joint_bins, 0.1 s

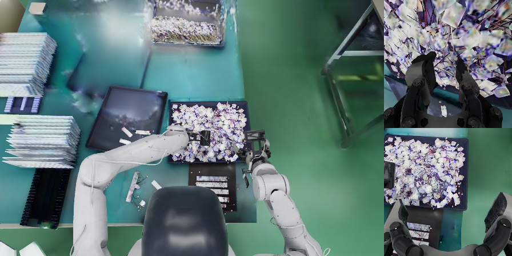R joints -68 -49 84 -135 -55 26 79, 461 -244 222, 82 12 -56, 14 -99 -2, 121. L joints -7 -78 20 -70 32 -21 -45, 546 9 41, 38 -16 -91, -92 5 -39, 27. Camera 79 -21 1220, 41 1 -91, 2 -100 0

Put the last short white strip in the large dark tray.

128 128 128 128 128 128 128 255 125 129 127 125 125 127 125 59
